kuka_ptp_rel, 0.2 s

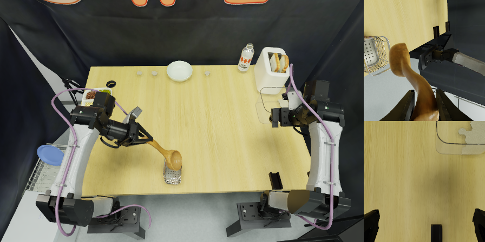R joints -13 75 91 -78 -7 -12, 279 -359 304, 49 1 -87, 1 -100 -1, 90. L joints -9 75 84 -88 53 -7, 196 148 318, 0 -81 -58, -13 -58 81, 19. Camera -161 42 1002, 53 -2 -85, -3 -100 1

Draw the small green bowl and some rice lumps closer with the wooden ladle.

L: PTP_REL {A1 -2.67, A2 2.50, A3 2.55, A4 8.23, A5 -5.52, A6 -3.01}
L: GRIP(0.0)
